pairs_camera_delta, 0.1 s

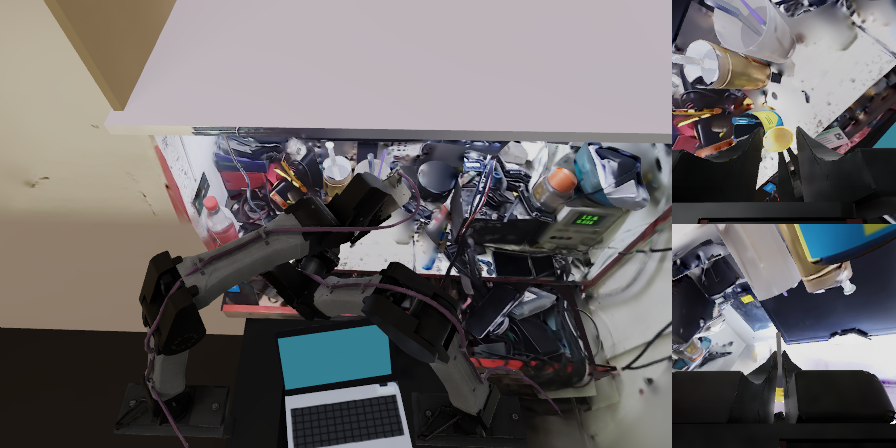R 2 17 892, 36 -68 64, -78 -59 -19, 4. L 41 -16 837, 33 -22 92, 59 81 -2, 34. Camera 1051, -1 -54 -84

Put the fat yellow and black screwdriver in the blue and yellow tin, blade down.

R: rotation rx=+0.1 ry=+0.0 rz=+0.1 grip=-4 | L: grip=-34
